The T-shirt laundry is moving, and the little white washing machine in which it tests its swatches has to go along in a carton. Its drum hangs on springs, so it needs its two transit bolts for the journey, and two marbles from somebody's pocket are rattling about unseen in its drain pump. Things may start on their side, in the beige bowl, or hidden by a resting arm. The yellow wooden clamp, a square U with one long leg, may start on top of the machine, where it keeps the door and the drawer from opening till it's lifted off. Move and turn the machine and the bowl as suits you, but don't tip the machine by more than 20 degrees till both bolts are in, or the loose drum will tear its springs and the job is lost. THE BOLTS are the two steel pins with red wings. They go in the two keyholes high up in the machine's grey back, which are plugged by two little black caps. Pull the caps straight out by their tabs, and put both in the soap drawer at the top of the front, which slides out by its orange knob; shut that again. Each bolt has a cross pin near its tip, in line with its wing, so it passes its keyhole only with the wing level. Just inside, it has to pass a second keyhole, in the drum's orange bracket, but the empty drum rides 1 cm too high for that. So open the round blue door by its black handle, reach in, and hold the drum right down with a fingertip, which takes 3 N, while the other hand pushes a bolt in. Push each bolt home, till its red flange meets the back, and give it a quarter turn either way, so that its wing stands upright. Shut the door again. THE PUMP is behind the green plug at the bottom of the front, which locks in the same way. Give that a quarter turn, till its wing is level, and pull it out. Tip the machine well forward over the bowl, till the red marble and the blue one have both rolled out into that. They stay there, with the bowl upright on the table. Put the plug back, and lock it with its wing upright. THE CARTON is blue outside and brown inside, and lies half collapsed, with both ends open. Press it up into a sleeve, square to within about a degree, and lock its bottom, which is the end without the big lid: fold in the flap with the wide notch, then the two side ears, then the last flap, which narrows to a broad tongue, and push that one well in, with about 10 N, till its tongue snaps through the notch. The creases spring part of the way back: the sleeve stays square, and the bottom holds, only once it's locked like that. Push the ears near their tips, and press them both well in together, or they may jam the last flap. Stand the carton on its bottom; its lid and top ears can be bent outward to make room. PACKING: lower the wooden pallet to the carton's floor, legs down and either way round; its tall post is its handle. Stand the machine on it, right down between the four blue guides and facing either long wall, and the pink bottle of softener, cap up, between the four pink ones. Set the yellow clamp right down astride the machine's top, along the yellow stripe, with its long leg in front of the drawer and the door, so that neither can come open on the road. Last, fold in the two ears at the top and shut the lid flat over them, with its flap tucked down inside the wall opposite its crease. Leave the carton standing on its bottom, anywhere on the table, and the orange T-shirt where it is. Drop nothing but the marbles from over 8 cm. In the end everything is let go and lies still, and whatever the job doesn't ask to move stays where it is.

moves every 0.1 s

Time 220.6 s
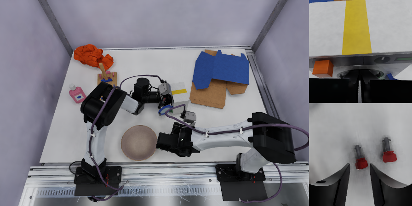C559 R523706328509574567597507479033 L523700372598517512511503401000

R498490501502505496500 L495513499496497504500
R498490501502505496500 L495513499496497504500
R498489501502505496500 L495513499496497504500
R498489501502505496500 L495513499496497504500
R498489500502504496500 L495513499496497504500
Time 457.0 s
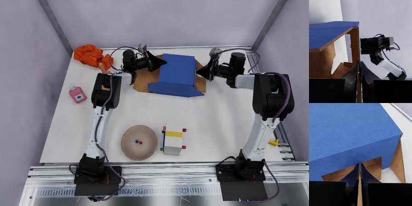C559 R550690411415523547548500588000 L510683423593496536497400496003

R511493496 L499512488496504502498
R509490497501499501500 L500512488496504502498
R508487498 L500512488495504502498
R508485499503499501500 L500512488495504502498
R508485499503499501500 L499512488496504502498
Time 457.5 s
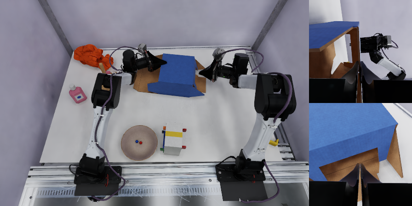C559 R554691411415524548549501587000 L510683423593496536497400496003

R505485499503499501500 L500512488496504502498
R502485498503498501500 L500512488495504502498
R500485498503498501500 L500512488495504502498
R500485498503498501500 L499512488496504502498
R500485498503498500500 L499512488496504502498
R500485498503498500500 L500512488496504502498
R500486499503498500500 L500512488495504502498
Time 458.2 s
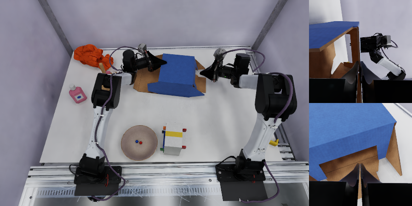C559 R555690411415523547549501587000 L510683423593496536497400496003

R501486500503499500500 L500512488495504502498
R501489501 L500512488496504502498
R500494502 L500512488496504502498
R500498502 L500512488496504502498
R500499502 L499512488496504502498
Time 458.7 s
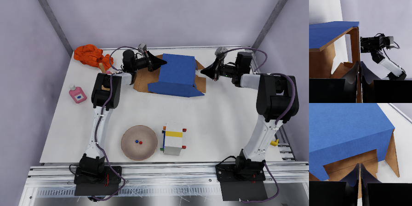C559 R555687410415522547548500588000 L510683423593496536497400496003

R500499502 L499512488496504502498
R500499503 L499512488495504502498
R500499503 L500512488495504502498
R500500502 L500512488495504502498
L500512488495504502498
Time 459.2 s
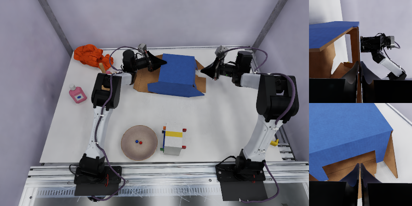C559 R555687411415522547548499588000 L510683423593496536497400496003

R500502500 L500512488496504502498
R500502500 L500512488496504502498
R500502500 L499512488495504502498
R511502490 L499512488495504502498
R522503480499501501500 L499512488495504502498
R532503470 L500512488496504502498
R526502471 L500512488495504502498
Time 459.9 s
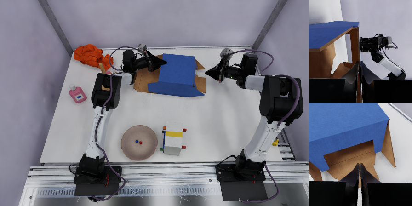C559 R562687408416522550551499586000 L510683423593496536497400496003

R515507466499499500500 L500512487495504502498
R505515460498497499500 L500512488495504502498
R502524451496496498500 L499512488496504502498
R501519462497496499500 L499512488496504502498
R498521465498495497500 L500512488495504502498
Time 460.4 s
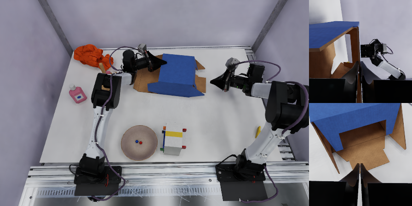C559 R566691396416525549550499586000 L510683423593496536497400496003

R493525464498494496500 L500512488495504502498
R488532457496493495500 L500512488495504502498
R489527463496494497500 L499512488495504502498
R490526463496494496500 L500512488495504502498
R490525461497494496500 L500512488495504502498
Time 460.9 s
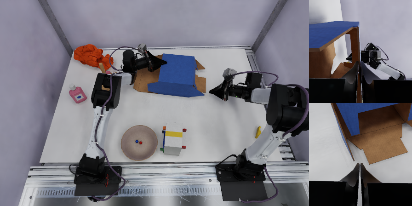C559 R565699385415530544546498589000 L510683423593496536497400496003

R489528454496494495500 L500512488496504502498
R490524459496495496500 L500512488495504502498
R493519467497496497500 L500512488495504502498
R492512482498497498500 L500512488495504502498
R490509490498498499500 L499512488495504502498
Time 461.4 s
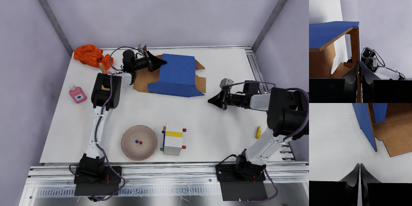C559 R563705376415534540541497591000 L510683423593496536497400496003

R485508497497499499500 L499512488495504502498
R481507501497499499500 L499512488495504502498
R480508505496500500500 L500512488495504502498
R480508507496502500500 L500512488495504502498
R486509513495503501500 L500512488495504502498
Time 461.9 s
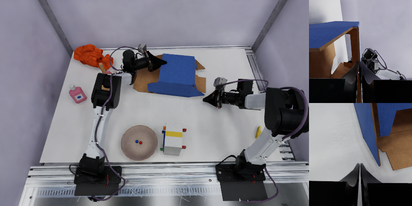C559 R556704377414534537538495592000 L510683423593496536497400496003

R491510518495503501500 L500512488495504502498
R498509525495503501500 L500512488496504502498
R502507530497503500500 L500512488496504502498
R500506531497502500500 L499512488495504502498
R497508530496501500500 L499512488495504502498
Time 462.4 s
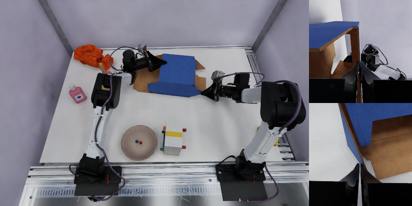C559 R555704388414533539539494592000 L510683423593496536497400496003

R489510531494501500500 L499512488495504502498
R481511532494501500500 L500512488495504502498
R470511528494501500500 L500512486496505502498
R461509525495501500500 L501512483496507502498
R465508516496502500500 L501512483496508502498
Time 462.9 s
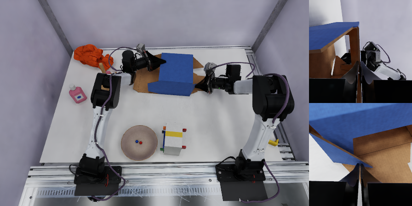C559 R548705400414535537538496592000 L509683425592496540497400496003

R474508510497502501500 L501512484496508502498
R485507504497502501500 L501512484496508502498
R492507503497502502500 L501512484496508502498
R508505500497501501500 L501512484496508502498
R523503497 L501512484496508502498
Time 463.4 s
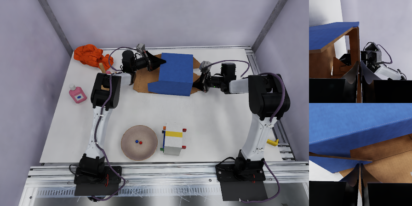C559 R544705401414535538540498592000 L509683425592496540497400496003

R529502496 L501512484496508502498
R537495494498501501500 L502512483496508502498
R537487492499501501500 L502512483496508502498
R533480491500501501500 L501512484496508502498
R521480493 L501512484496508502498
